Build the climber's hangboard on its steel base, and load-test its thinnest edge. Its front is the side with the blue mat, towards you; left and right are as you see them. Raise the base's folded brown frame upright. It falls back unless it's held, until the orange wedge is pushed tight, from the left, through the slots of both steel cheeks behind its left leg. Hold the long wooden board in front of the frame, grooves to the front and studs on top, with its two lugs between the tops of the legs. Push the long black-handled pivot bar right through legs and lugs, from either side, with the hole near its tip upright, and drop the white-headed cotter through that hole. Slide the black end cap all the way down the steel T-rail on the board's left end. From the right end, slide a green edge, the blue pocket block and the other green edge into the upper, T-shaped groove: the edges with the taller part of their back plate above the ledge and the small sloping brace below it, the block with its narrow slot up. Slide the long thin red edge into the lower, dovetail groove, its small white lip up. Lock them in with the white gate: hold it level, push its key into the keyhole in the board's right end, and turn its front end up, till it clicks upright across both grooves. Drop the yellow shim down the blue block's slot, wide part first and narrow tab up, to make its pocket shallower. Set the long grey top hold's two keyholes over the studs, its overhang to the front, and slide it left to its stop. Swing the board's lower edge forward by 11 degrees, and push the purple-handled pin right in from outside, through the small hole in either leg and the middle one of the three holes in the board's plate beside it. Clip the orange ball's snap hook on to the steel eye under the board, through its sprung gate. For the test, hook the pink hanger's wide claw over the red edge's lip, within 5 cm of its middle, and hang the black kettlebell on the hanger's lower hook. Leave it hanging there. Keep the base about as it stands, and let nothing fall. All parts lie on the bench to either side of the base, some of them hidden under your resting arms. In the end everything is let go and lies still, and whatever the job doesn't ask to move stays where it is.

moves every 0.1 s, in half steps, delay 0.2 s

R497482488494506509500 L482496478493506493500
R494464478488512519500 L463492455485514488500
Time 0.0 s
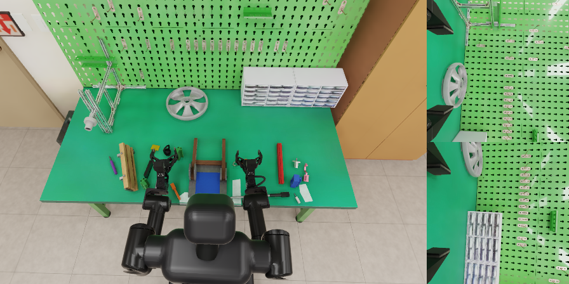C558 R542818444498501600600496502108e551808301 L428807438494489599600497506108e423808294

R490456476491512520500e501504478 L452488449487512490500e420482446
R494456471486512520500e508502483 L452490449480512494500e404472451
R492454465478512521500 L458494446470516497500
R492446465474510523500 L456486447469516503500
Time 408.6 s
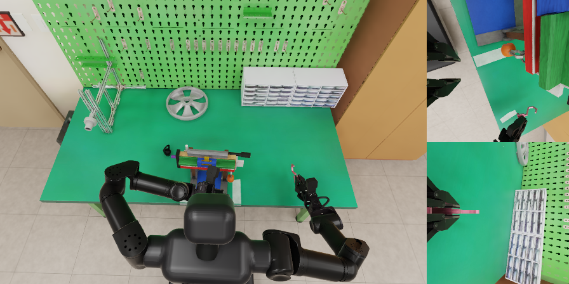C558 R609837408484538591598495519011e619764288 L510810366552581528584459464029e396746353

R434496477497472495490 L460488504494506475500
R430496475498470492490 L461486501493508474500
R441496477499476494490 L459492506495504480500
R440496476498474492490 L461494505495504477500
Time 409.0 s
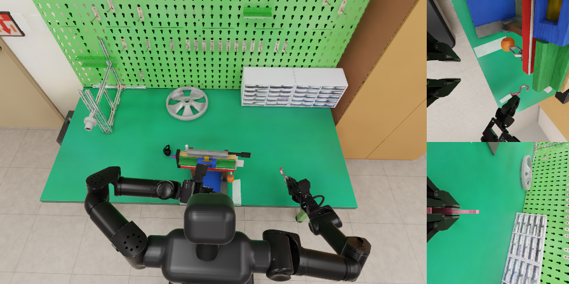C558 R595836404468540586592492538011e620760288 L504806366568570521572442461029e383745343

R435494470496470490490 L459496502493506474500
R446492477498476492490 L459502506495504480500
R446490477499474491490 L459502506495504480500
R437488470498470489490 L459500502492508472500
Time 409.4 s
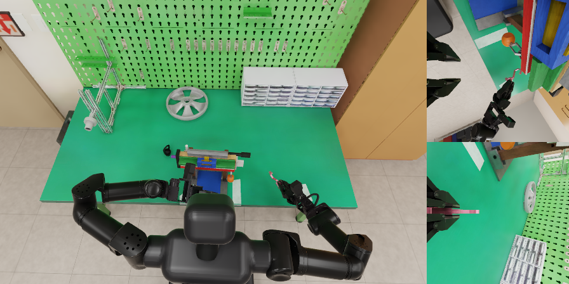C558 R582836398454544577582487556011e622756289 L497804366582556515556428460029e373744332

R451488478499478491490 L461506505495504480500
R451488478500476488490 L461510505495504480500e487514471
R441490473499468487490 L458506500492508472500
R455486483499476491490 L464512506493504481500
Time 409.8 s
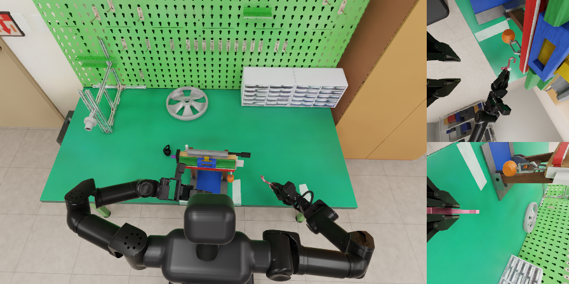C558 R572834393445549568571483569011e623753290 L491803366590542508542419459029e370744327

R456486485500478488490 L463512504495504480500
R442486475499470484490 L457506498493510469500
R457484487501478490490 L463516501494504483500
R459484490501478490490 L464516503494504483500
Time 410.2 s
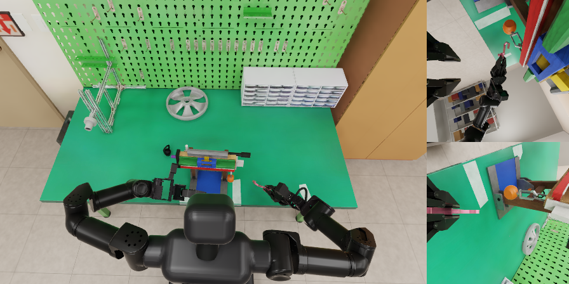C558 R562833388438555556554478581011e623751291 L484802365597523501522411461029e369747324

R446486481501470483490 L460506499493510469500
R432476481503466482490 L467516504494504483500
R433474483503466482490 L488514500
R431474484503466482490 L499504498
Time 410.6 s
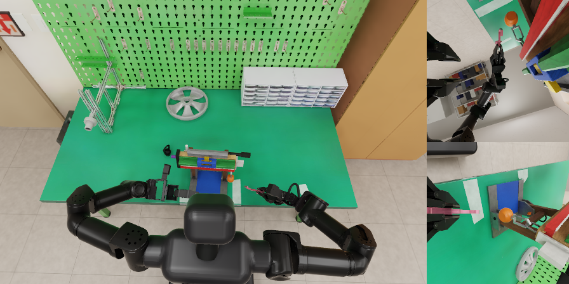C558 R553832384435563543535474590011e623751292 L477803366600506495504407464029e369749324

R431476484501466483490 L498502501
R455480492502480492490
R460482496503482493490
R461488491502478487490
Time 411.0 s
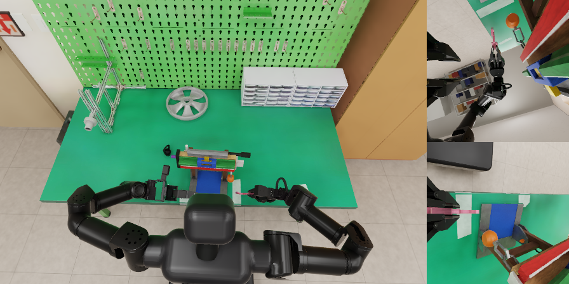C558 R541829379436571528510471595011e621756295 L476804365600505495503407464029e369750324

R454484491503478489490
R471486499501488494490
R477490497501492497490
R479492496501490494490
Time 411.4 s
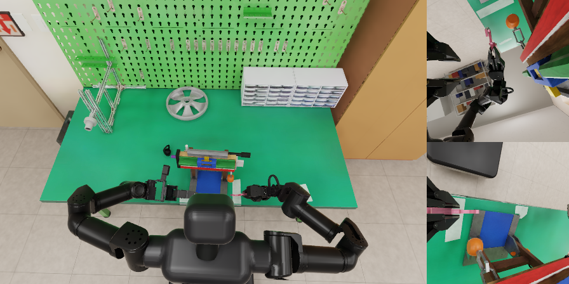C558 R534827377438576520495471595011e619761298 L476804366600505495503407464029e369750324

R477492493501488494490
R479492496501490494490
R482492497501492494490
R482492497501492497490
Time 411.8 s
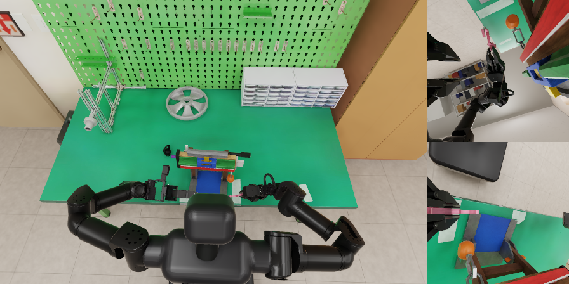C558 R530826376440578516488471595011e618764300 L476804366600506495503407464029e369750324

R483494496501492497490
R487494498502492496490
R490494499
R494496501
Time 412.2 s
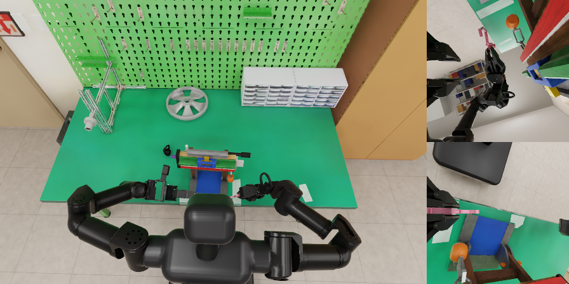C558 R527825375442580513481471594011e617766302 L476804366600506495503407464029e369750324

hold
hold
hold
R474494492499486491490
